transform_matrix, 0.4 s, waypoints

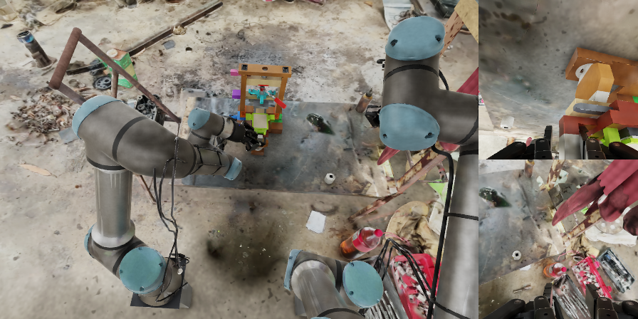R 305 -329 499, 16 -41 -90, -40 -86 32, 41. L 534 -24 127, 21 -76 -61, 96 27 0, 32. Camera -135 47 1015, 54 1 -84, 6 -100 2
right matrix: 0.904 -0.397 0.157 0.305 -0.306 -0.860 -0.409 -0.329 0.297 0.322 -0.899 0.499; gripper: 0.041
left matrix: -0.163 0.964 0.212 0.534 0.590 0.267 -0.762 -0.024 -0.791 0.001 -0.612 0.127; gripper: 0.032

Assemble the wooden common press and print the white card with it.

right gripper: 0.040
left matrix: -0.161 0.963 0.215 0.526 0.588 0.269 -0.763 -0.019 -0.793 0.003 -0.609 0.132
